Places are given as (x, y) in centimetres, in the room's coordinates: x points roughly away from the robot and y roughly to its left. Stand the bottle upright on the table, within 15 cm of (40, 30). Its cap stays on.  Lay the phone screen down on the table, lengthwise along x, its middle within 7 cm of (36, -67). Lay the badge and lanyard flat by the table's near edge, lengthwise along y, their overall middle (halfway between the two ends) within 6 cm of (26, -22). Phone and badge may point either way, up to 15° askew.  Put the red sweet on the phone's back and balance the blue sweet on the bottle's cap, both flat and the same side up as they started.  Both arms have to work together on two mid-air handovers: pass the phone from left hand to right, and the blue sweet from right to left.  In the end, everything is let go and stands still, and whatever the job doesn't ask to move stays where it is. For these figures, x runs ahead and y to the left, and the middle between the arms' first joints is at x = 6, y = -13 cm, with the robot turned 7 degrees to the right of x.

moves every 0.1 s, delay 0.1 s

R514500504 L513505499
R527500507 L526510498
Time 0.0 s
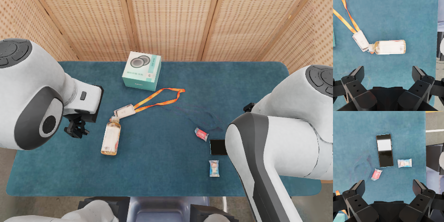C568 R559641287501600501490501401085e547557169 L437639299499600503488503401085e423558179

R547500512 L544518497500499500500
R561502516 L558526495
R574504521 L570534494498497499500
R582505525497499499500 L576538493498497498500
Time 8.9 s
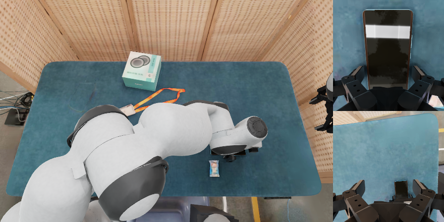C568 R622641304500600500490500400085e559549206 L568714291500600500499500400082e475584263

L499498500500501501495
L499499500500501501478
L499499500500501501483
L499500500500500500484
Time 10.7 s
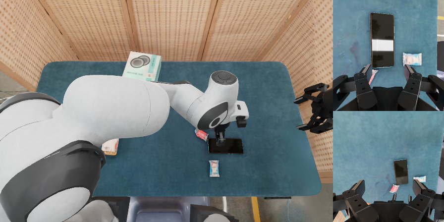C568 R604641304474597505485501401085e558549204 L551683297522593470497470405058e450567262

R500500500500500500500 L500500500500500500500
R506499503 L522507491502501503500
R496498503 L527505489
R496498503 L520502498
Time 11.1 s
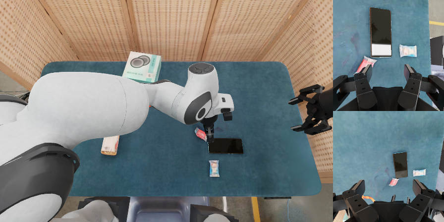C568 R602641304472596505485501401085e558549202 L545681297525591468495468405058e444563260

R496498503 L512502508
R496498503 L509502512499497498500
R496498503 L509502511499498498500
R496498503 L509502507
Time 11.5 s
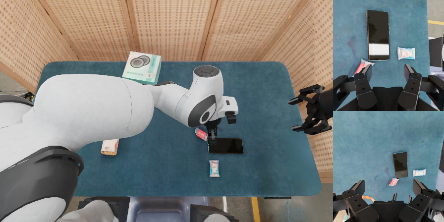C568 R602641304472596505485501401085e558549202 L547681296524592468495468405058e445564260

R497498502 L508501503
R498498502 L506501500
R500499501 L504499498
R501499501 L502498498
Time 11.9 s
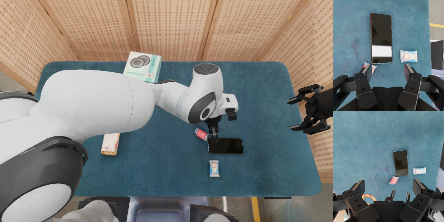C568 R601641304470595506484501401085e558549202 L549682298526591467496467406058e445566262

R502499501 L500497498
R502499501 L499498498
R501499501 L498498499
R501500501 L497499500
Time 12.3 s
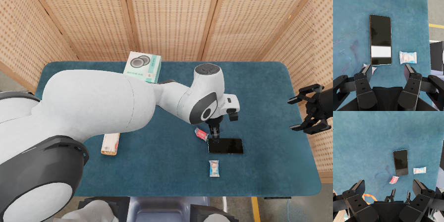C568 R601640304470595506484501401085e558549202 L550682297526591467496467406058e446566263

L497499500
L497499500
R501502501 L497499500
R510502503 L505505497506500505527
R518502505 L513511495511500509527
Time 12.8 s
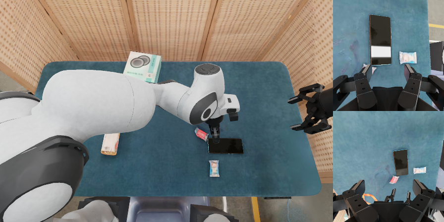C568 R601640304470595506484501401085e558549202 L550682297526591468496468406059e447566262

R524501507 L525518490517499513525
R525501508 L534521487520500515514
R523501507 L536521487520500515500
R520501506 L535521490518500515500
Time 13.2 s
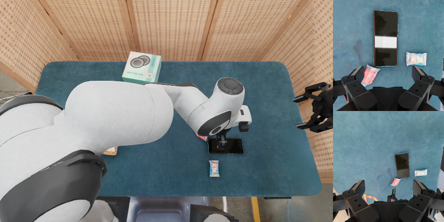C568 R607640306470595506483501401085e560549206 L555687295513598484499484401085e454567259

R513501504 L528519496513500511500
R508501502 L519518501509500509500
R505500500 L510516506504500506500
R503500499 L503512508501499504500
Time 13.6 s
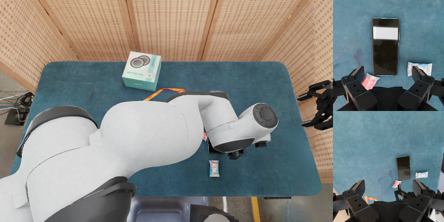C568 R610641307470595505484500401085e561550210 L564690291502600500500500400085e464569255

R503500499 L500509508499499503500
R502500499 L499507506
L500506504
L501506502
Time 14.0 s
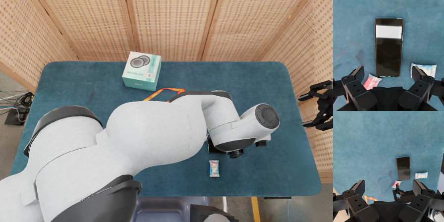C568 R611640307470595506484501401085e561550210 L564691292501600501501501400085e466571256

L501506501
L502505501
L501504500
hold
